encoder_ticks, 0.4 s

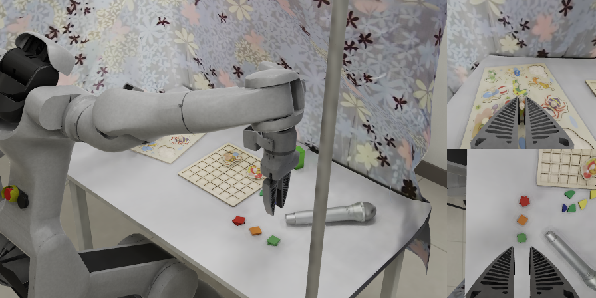R joints 69 -64 -152 -126 30 -41 57, 407 -297 122, 0 0 -100, 100 7 0, 31. L joints 90 26 -4 -134 -47 53 32, 544 286 43, 82 5 -57, 6 -100 -1, 11. Camera -683 -1147 1235, 60 57 -57, 69 -73 0
2828,1322,322,612,2390,1580,2695,31,3066,2348,2001,526,1514,2656,2411,11

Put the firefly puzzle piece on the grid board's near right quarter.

2828,1322,322,612,2390,1580,2695,31,3044,2331,2054,471,1499,2707,2454,0
